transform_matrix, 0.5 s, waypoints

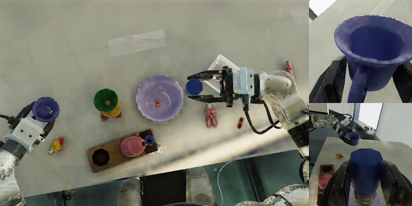R 291 -88 243, 15 99 -4, 98 -14 16, 33. L 321 260 123, 77 -47 -42, -63 -68 -39, 48. Camera 146 16 822, 21 -3 -98, -16 -99 0
right matrix: -0.149 0.977 0.152 0.291 0.062 -0.144 0.988 -0.088 0.987 0.157 -0.039 0.243; gripper: 0.033
left matrix: 0.104 -0.626 0.773 0.321 -0.566 -0.676 -0.471 0.260 0.818 -0.389 -0.425 0.123; gripper: 0.048

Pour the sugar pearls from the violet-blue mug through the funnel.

right matrix: -0.150 0.977 0.154 0.291 0.062 -0.146 0.987 -0.088 0.987 0.157 -0.039 0.243; gripper: 0.000
left matrix: -0.189 -0.774 0.605 0.368 -0.668 -0.350 -0.657 0.202 0.719 -0.529 -0.451 0.153; gripper: 0.004
